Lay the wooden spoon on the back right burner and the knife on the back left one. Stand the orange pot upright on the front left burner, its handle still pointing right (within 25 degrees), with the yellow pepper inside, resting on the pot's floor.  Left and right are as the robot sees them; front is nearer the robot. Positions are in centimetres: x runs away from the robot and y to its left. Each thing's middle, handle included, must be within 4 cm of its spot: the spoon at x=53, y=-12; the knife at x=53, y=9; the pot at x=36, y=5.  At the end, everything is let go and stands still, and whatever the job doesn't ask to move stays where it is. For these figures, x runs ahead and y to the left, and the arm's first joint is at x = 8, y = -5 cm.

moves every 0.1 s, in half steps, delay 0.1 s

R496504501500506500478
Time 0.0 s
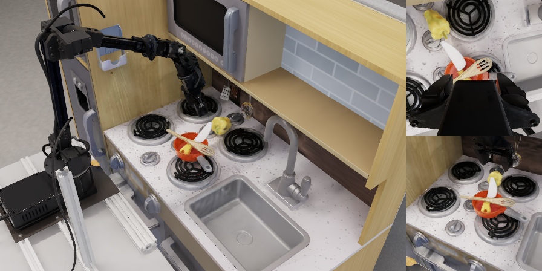C541 R495670470530596498464513592056

R491508507501514502478
R480518513504526502486
R471526518504536502500
R459536525504544505500
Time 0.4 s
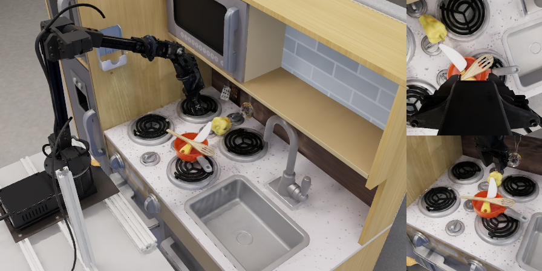C541 R494671471529596496481510598035

R456542528505550506500
R453544527505552506500
R451544526504552505500
R453542524504552505500
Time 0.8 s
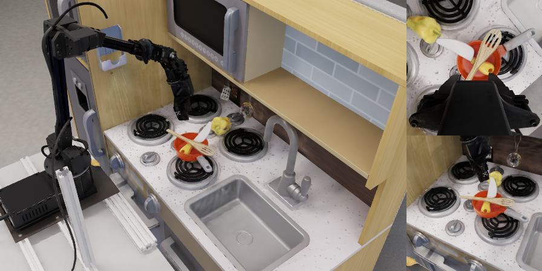C541 R487678475523597491522504597034

R451542526504552505500
R459538522502546503500
R462534520502538503500
R471524518504526502500
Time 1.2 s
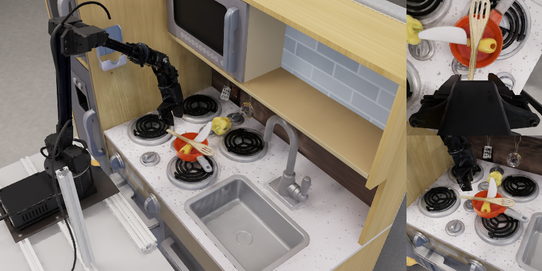C541 R481685479517597486557502582034

R478518515502516503500
R487510510501508502500
R492506506
R495502507
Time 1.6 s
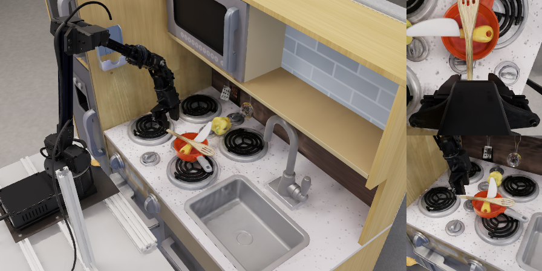C541 R478688480515598485565501576034

R495502507
R495502507
R497502505
R497500502
hold
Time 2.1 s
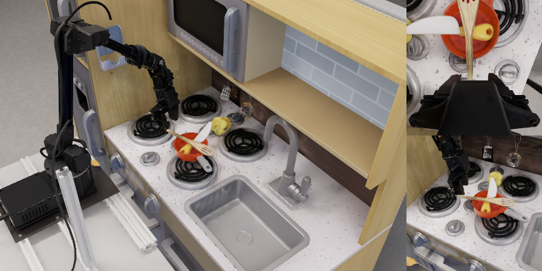C541 R478688480515598485565502576034

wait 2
R508516497
R515532493500500497500
R513538490
R505536491
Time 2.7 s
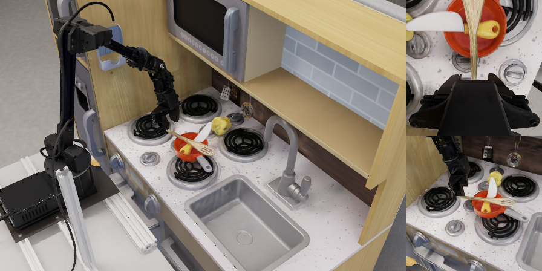C541 R478691482516598488565499576034

R504528492
R505524491
R505518491
R505516491
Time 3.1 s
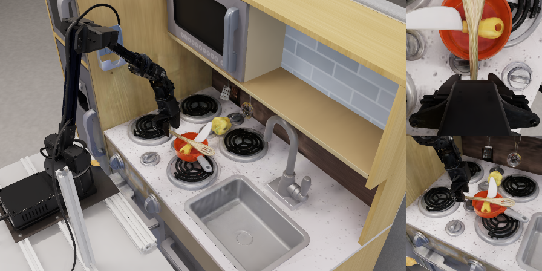C541 R478696482516598487564500576034

R504510492
R504504492
R503500495499500498494
R503500495499500498494
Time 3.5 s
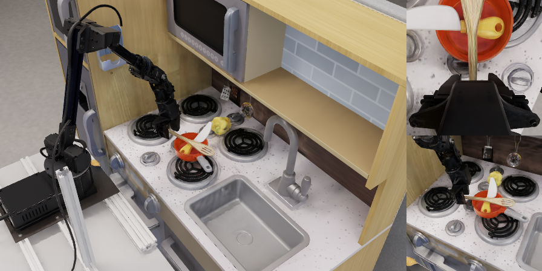C541 R478698481515598487565500576033

R505500493497500500489
R505500493497500500489
R502500496500500500489
R502500496500500500489
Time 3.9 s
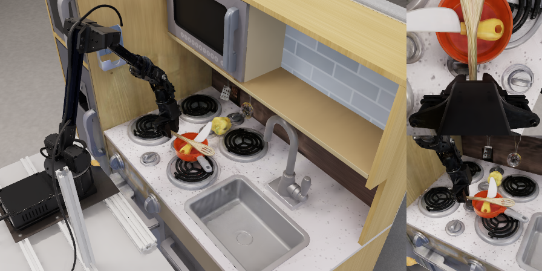C541 R479698481516598487565500576020

R500500497498500501490
R500500500500500500492
R501500502500500500494
R500500500500498500495
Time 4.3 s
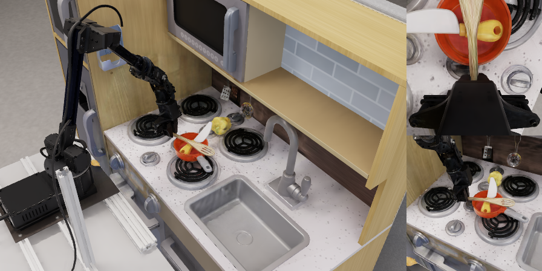C541 R479698481516598486565500576009

R500500500500500500495
R500500500500500500495
R504472505502500499504
R503444508
R502436509
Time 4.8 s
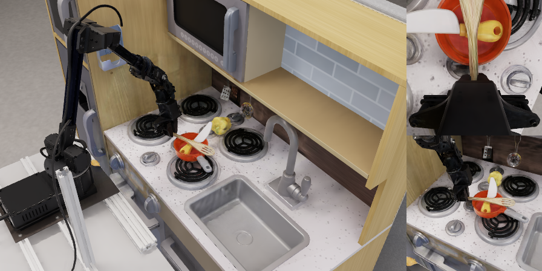C541 R479697480516598485565501576009

R504436512508500497500
R503462510507500499500
R502480509
R501492507
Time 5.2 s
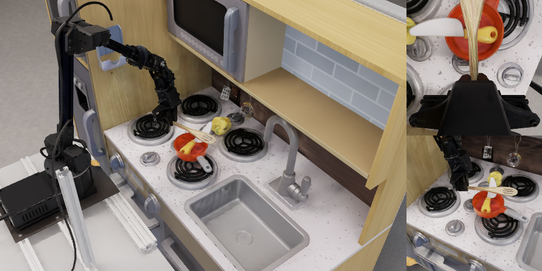C541 R479688481516598487564499577009

R502494506
R499494506
R499492506
R501494504
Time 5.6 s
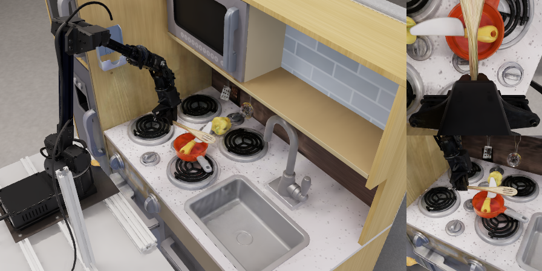C541 R479688481516598487564499577009

R501498504
hold
hold
hold
R508500497500492500490
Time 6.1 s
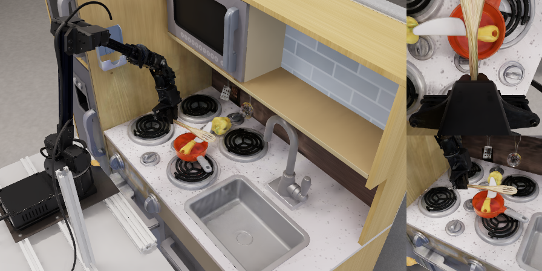C541 R479687481516598488565499576009

R516502495500482500491
R536506487502468499492
R551508480502458499492
R564512475502450499492
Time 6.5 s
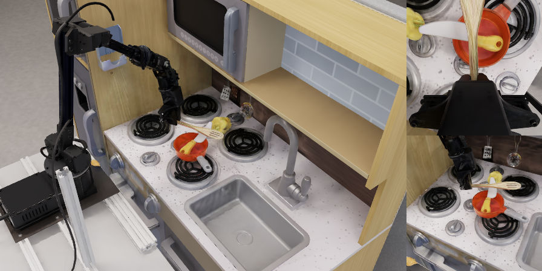C541 R482687479517598490547501588009

R570514472504444499492
R572518468503444500492
R574516464502446499492
R575516466502446499492
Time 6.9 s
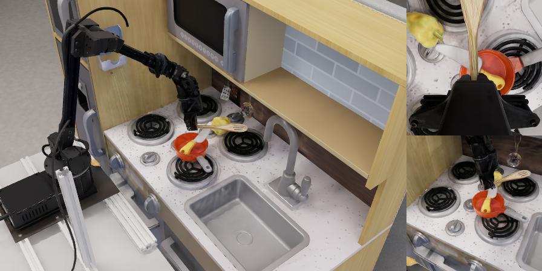C541 R494689475519598500504499600009

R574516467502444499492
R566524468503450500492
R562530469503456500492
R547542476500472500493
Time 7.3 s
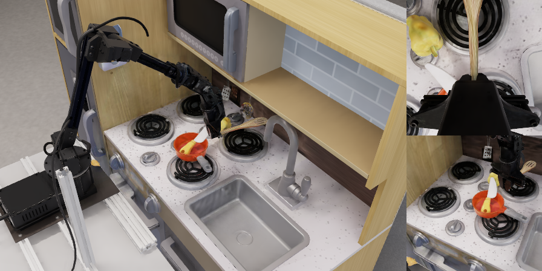C541 R507691470517598511461497592004

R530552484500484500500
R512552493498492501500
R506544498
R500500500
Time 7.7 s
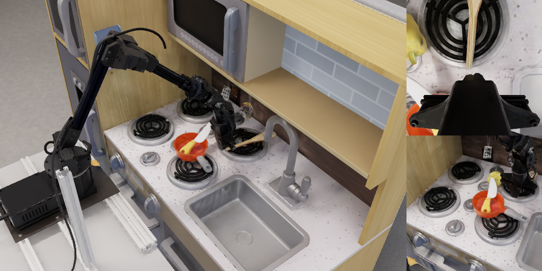C541 R511699468515598513450496587000

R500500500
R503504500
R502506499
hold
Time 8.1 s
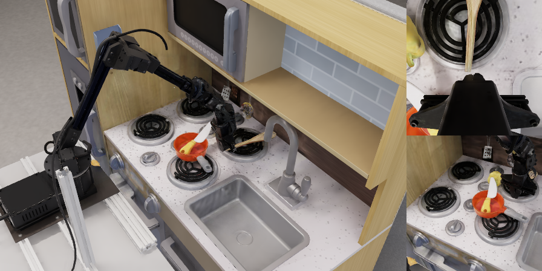C541 R512700468516598513450497587000

R499502506500504497522
R500500513499508493522
R498500514499508493516
R498500514500508490500
R496500518500510490500
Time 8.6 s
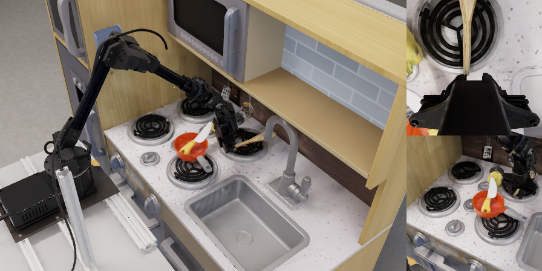C541 R514699469520597512457498590020

R494502515499506493500
R492506506
R493504501
R493504498
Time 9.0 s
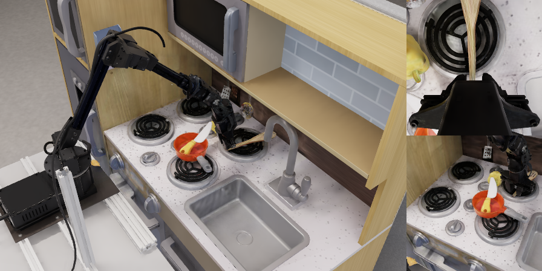C541 R514699471525596512461499592021

R494506499
R494506499
R497504500
R496502501
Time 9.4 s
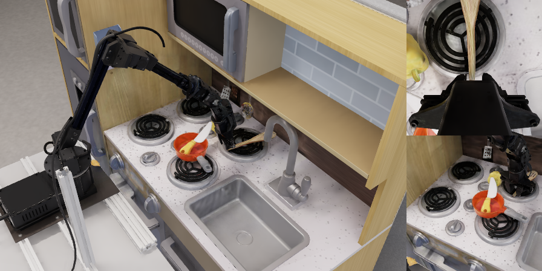C541 R514699471525596511461499592021

hold
hold
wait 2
R502512503
R505522506501502502500
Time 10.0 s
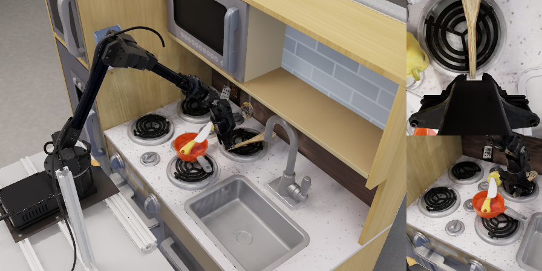C541 R513699471525596511461500592021

R505522506
R504524505
R507514505
R509510505
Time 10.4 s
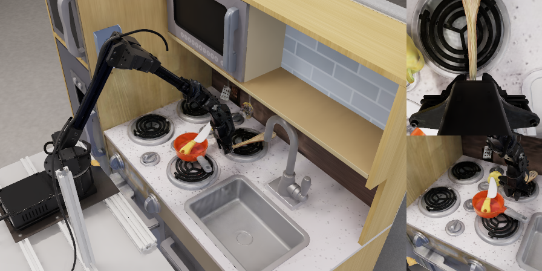C541 R513704471523597510461500592021

R508504507
R507502505
R507498505
R507498505
R507500505503502500494
R507500505503502500494
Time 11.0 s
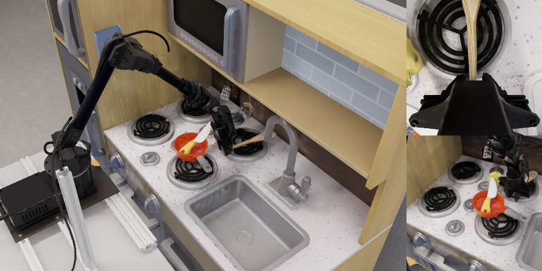C541 R513704471524597510461500592020

R502500503500500500490
R501500502500500500491
R500500500500500500493
R500502500500500500495
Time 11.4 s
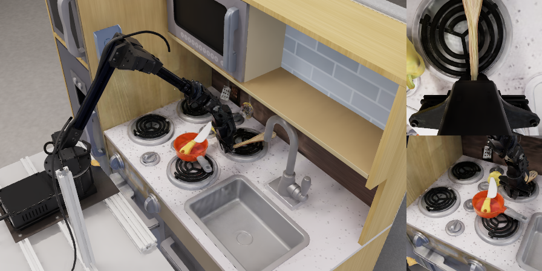C541 R514704472524596511461499592009

R502500499500500500495
R500500500500500500495
R493490495498500501504
R488478492497498502500
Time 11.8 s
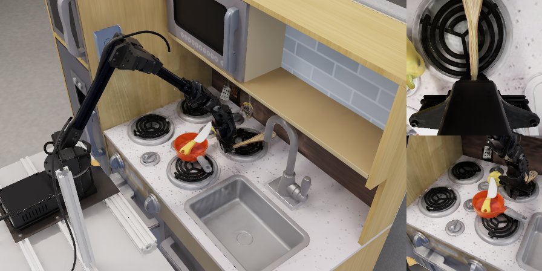C541 R514704472524596511461499592008

R488470492
R489468493
R491482492
R492494493
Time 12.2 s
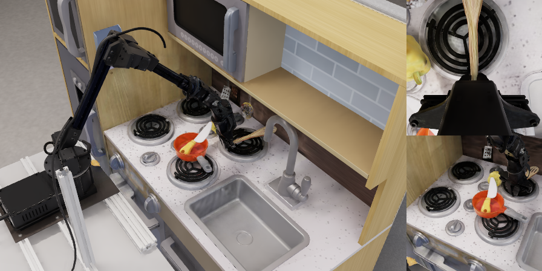C541 R514700472525596512461499592008

R493498495
R493498495
R493500495
R493498495
R495498497
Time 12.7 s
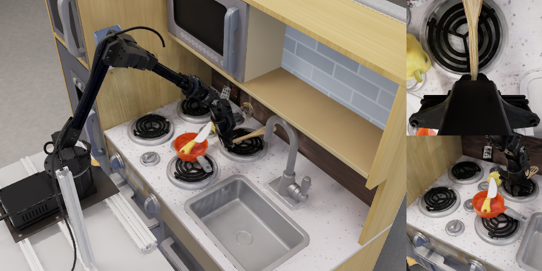C541 R513699472525596512461499592008

hold
hold
hold
hold
R502514493500496500490
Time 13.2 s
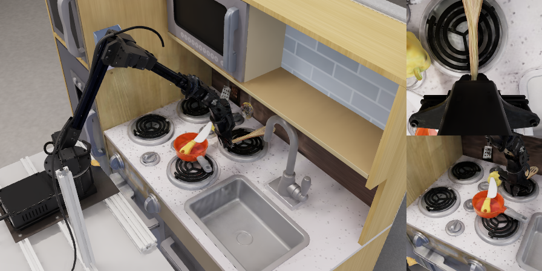C541 R513699471525596511461499592008

R505528483501490502492
R502528483501488502492
R500526484501494502492
R503518488502496499492
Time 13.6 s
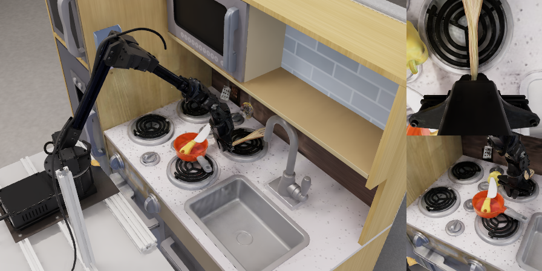C541 R512702470522597512453499588008

R504516492502496499492
R502510496
R502508496
R503504498502500499516
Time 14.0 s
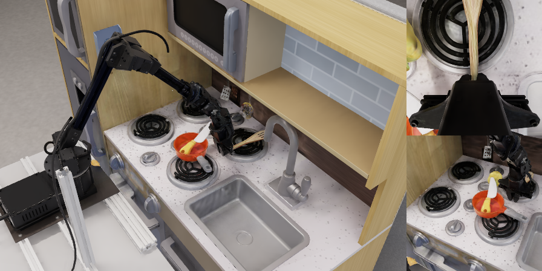C541 R512704469522597513450499587008

R502504499500500500516
R502504499500502500513
R502504499
R502504499
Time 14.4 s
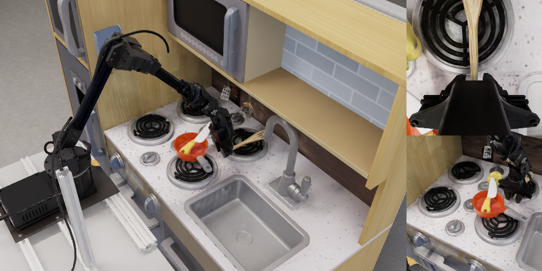C541 R512704469522597513450499587022

hold
hold
hold
hold
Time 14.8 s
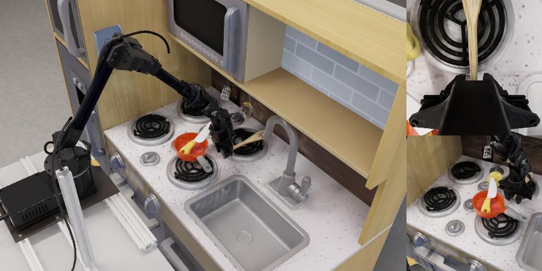C541 R512704469522597513450499587023

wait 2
R498480501502498499500
R497460500502494499500
R493434501502492499517
R494410502503490495517
R461420503505482493510
R428440503507474492500
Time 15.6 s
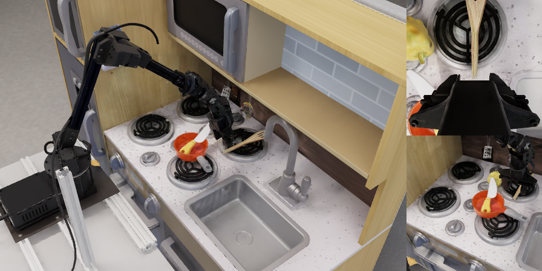C541 R511693469524596517446499584038

R404470507505472493500
R399486508505472493500
R417494512505476493500
R438496508505482496500
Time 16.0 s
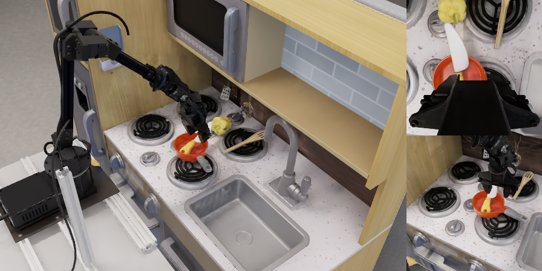C541 R493689467523595523433498574039

R469496506503490498500
R488496504
R497496505
R497496505
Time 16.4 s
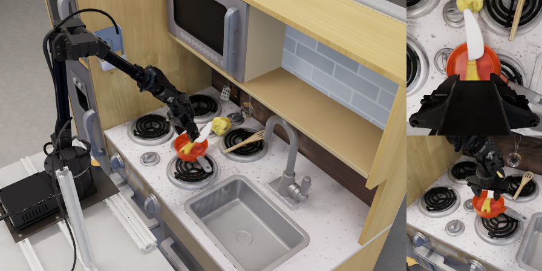C541 R488688468522594525429498571039

R498496504
R498498504
hold
hold
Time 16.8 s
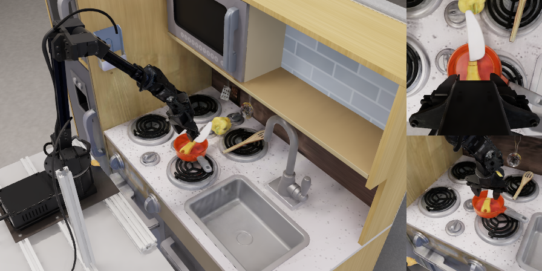C541 R488688468523594526429498570039

hold
hold
R504516505
R507534505
R507544505
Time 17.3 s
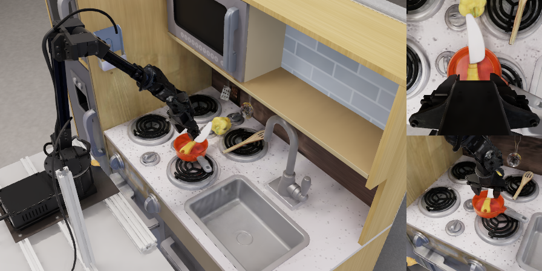C541 R489689469524593527428499570039

R504548505
R502540503
R502532503
R502526503
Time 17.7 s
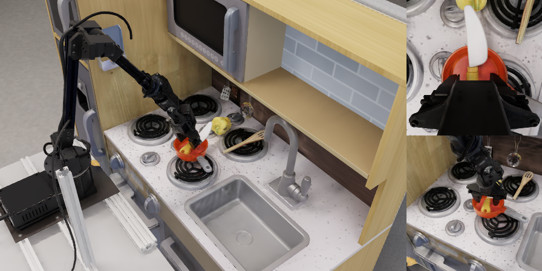C541 R489697469523594527428498570039

R502522503
R502518503
R502514503
R502508503
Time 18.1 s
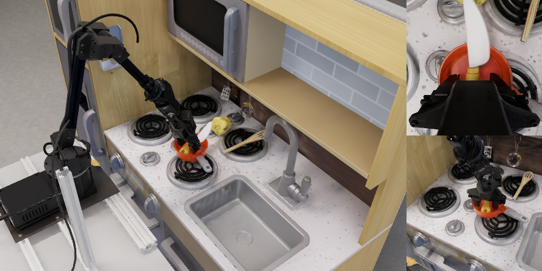C541 R489700470523594526428498570039

R504502502
R505500503
R505500503
R504502502499500498494
